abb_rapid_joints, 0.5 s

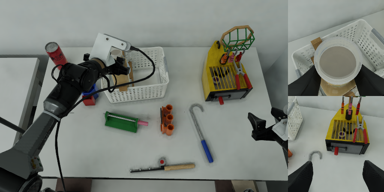R joints -41 45 -41 49 62 -66, 234 -304 266, 80 18 -57, 21 -98 0, 63. L joints -22 90 -79 -3 34 1, 426 128 268, 71 -27 -66, -37 -93 -2, 41. Camera 3 14 854, 44 3 -90, 2 -100 -3
T_ROB_R: MoveAbsJ [-40.7,45.2,-41.4,49.4,61.6,-66.2], vmax, fine, tool0;
T_ROB_R: g_MoveTo 62.8;
T_ROB_L: MoveAbsJ [-21.7,89.7,-79.0,-3.2,34.4,1.4], vmax, fine, tool0;
T_ROB_L: g_MoveTo 40.9;

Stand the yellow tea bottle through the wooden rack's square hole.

T_ROB_R: g_MoveTo 64.0;
T_ROB_L: MoveAbsJ [-22.3,89.7,-70.7,-3.7,25.3,2.4], vmax, fine, tool0;
T_ROB_L: g_MoveTo 29.3;
